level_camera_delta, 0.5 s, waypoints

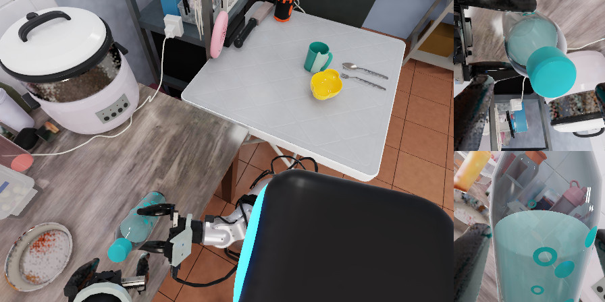R -183 514 91, -99 -12 3, 9 -62 78, 67. L -181 431 24, -20 76 62, -98 -18 -10, 67. Camera 697, 0 88 48, 100 0 0

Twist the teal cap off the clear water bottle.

R500501501500500499459 L486502517507499503495
